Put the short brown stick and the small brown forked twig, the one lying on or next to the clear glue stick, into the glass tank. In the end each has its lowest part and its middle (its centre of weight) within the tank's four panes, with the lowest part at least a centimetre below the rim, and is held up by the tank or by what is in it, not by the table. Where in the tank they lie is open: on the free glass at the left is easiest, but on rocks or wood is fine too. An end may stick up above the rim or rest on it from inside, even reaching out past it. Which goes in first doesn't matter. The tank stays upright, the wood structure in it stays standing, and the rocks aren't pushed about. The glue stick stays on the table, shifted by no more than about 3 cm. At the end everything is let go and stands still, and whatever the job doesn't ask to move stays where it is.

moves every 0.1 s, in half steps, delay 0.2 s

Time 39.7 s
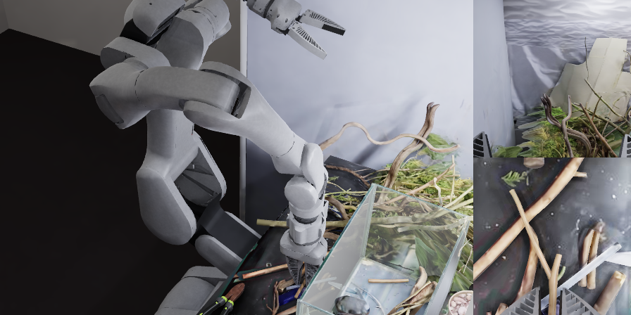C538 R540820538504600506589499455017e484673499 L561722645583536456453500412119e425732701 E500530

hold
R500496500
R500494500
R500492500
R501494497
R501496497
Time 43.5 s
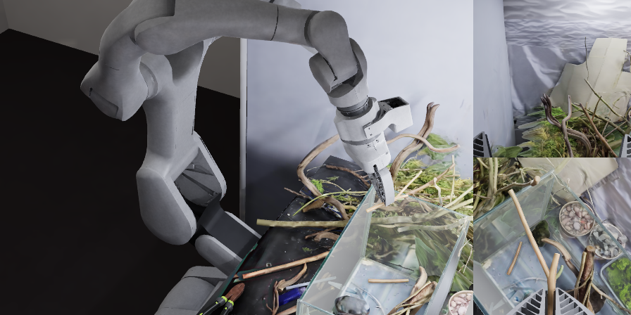C538 R578736517534594498533486407006e466642511 L561722645583536456453500412119e425732701 E500530

R495504507
R495506507
R495504507
R495504507
R496504506
R496504506
R495504507
R495506507
R495506507
R495504507
R496504506
R496504506
R496504506
R496504506
R496504506
R496504506
R498502505
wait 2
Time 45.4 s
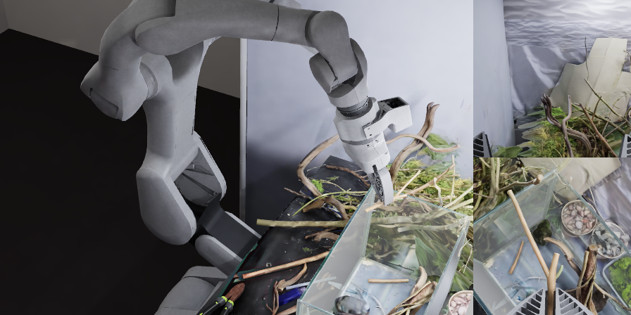C538 R577736518534594499533487407005e467643511 L561722645583536456453500412119e425732701 E500530

R502512504504502503495e507506496
R513538507509506504495e525522492
R523576510517514507495e548542484
R531614513523522510495e568566479
R534648514528526515495e582590476
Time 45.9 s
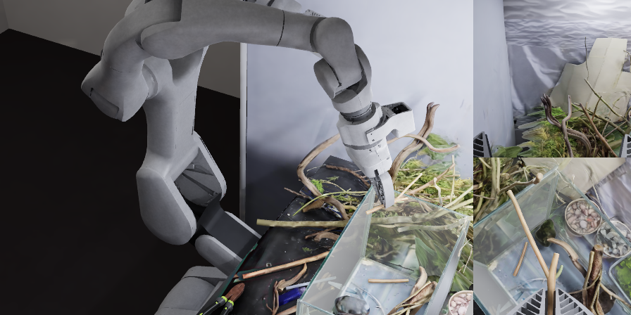C538 R580743519531595503529494404005e472648510 L561722645583536456453500412119e425732701 E500530

R530674514530530518495e586610476
R523692518529534521495e584626479
R511700521527536522496e573636485
R495700525524534521495e558638490
